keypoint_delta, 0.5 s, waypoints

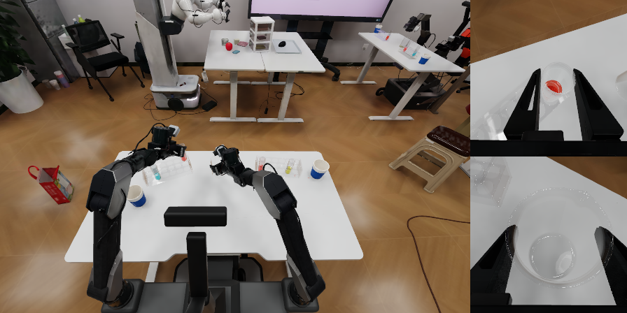R -67 735 622, -48 51 71, 83 0 56, 73. L -239 660 653, 28 58 77, 94 0 -34, 30. Camera 856, 1 74 67, 100 -2 0

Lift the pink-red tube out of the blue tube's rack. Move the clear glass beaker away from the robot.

R500510552512498515506498500 L500499500493500503504500499
